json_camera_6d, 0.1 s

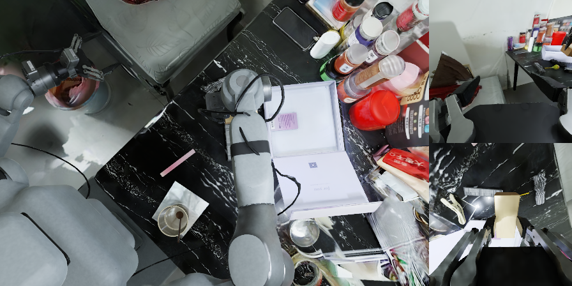R 75 -85 1093, 8 5 100, -17 -98 6, 42. L -295 -275 1080, 81 -48 33, 53 84 -7, 100. Camera 1197, 0 -10 -100
{"right": {"position": [0.075, -0.085, 1.093], "rotation": [-0.982, 0.176, 0.067, -0.172, -0.983, 0.064], "gripper": 0.042}, "left": {"position": [-0.295, -0.275, 1.080], "rotation": [0.243, -0.234, -0.942, 0.532, 0.844, -0.072], "gripper": 0.100}}

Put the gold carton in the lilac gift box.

{"right": {"position": [0.139, -0.110, 1.074], "rotation": [-0.989, 0.131, 0.072, -0.128, -0.991, 0.045], "gripper": 0.016}, "left": {"position": [-0.295, -0.275, 1.080], "rotation": [0.243, -0.234, -0.942, 0.532, 0.844, -0.072], "gripper": 0.100}}
